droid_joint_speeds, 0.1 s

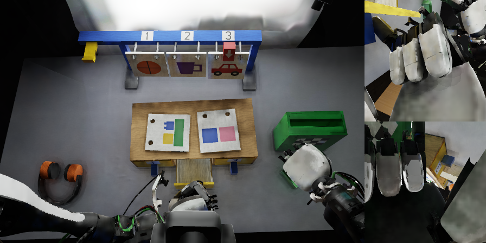R joints -88 -36 31 22 64 -106, 284 -282 67, -4 8 -100, -88 -48 0, 82, tips 35 129 70, 40 21 79, 26 76 4, 40 74 -8, 53 73 -26. L joints 65 -74 40 13 -45 140, 245 18 38, 19 -19 -96, 1 -98 20, 17, tips 37 -94 69, 36 -50 71, 20 -73 12, 33 -72 -2, 47 -71 -16. Camera 145 -4 862, 35 6 -93, -1 -100 -7

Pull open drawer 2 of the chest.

[0.00, 0.00, 0.00, 0.00, 0.00, 0.00, 0.10, 0.000, 0.000, 0.000, 0.000, 0.000, 0.000, 0.000, 0.000, 0.000, 0.000, 0.000, 0.000, 0.000, 0.000, 0.000, 0.29, -0.13, -0.19, -0.17, -0.16, 0.50, 1.00, 0.000, 0.000, 0.000, 0.000, 0.000, 0.000, 0.000, 0.000, 0.000, 0.000, 0.000, 0.000, 0.000, 0.000, 0.000]
